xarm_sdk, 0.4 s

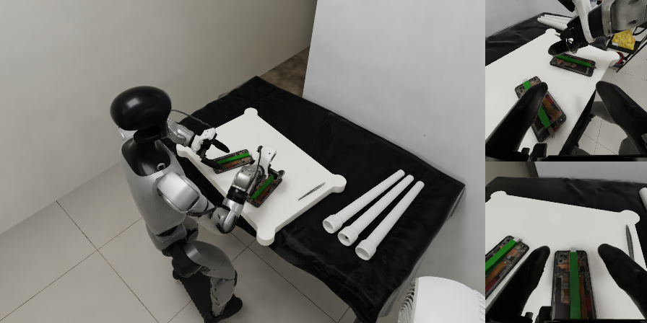R 378 -77 107, 81 23 -54, 29 -96 1, 69. L 246 33 142, 56 -69 -47, -78 -63 1, 69. Camera -189 -674 1015, 40 55 -73, 81 -59 0
right.set_servo_cartesian([378.4, -77.0, 107.4, 178.6, -57.1, 17.9])
right.set_gripper_position(846)
left.set_servo_cartesian([245.6, 33.5, 142.4, 179.1, -62.2, -50.0])
left.set_gripper_position(846)

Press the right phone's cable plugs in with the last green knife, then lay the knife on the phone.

right.set_servo_cartesian([379.0, -74.4, 115.5, 179.2, -57.8, 17.6])
right.set_gripper_position(848)
left.set_servo_cartesian([245.6, 33.7, 142.4, 179.3, -62.1, -50.4])
left.set_gripper_position(850)
